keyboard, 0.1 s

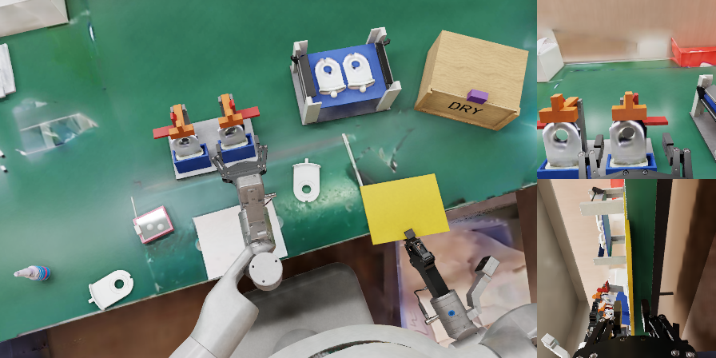R 304 1034 121, -44 0 90, 0 100 0, 23. L -60 916 286, -23 11 97, 97 0 23, 70. Camera 1036, 0 97 23, 100 0 0

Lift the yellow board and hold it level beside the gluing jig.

R> x1
